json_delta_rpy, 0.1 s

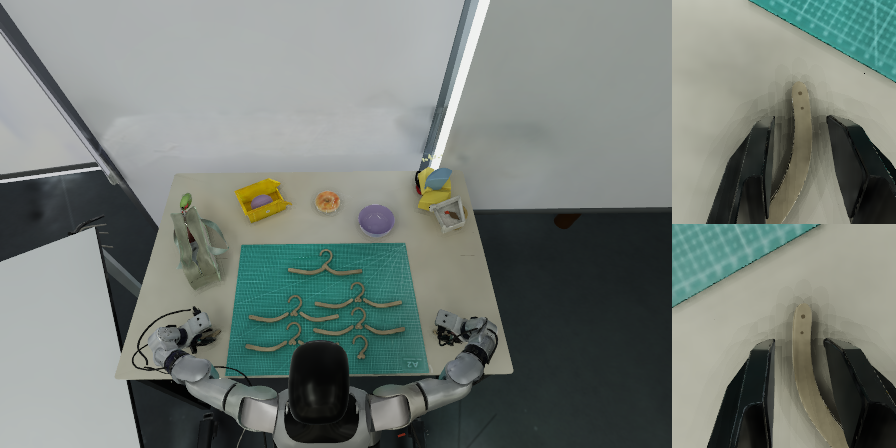R 241 -357 18, 19 42 -89, 90 -43 -1, 28. L 245 363 15, 29 -51 -81, -87 -50 0, 30. Camera -107 -23 1179, 55 -1 -84, -1 -100 0

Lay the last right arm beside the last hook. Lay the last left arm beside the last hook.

{"right": {"grip": 0.34}, "left": {"position": {"x": -0.2, "y": -0.6, "z": -0.5}, "rotation": {"roll": -0.3, "pitch": 0.1, "yaw": -0.1}, "grip": 0.34}}
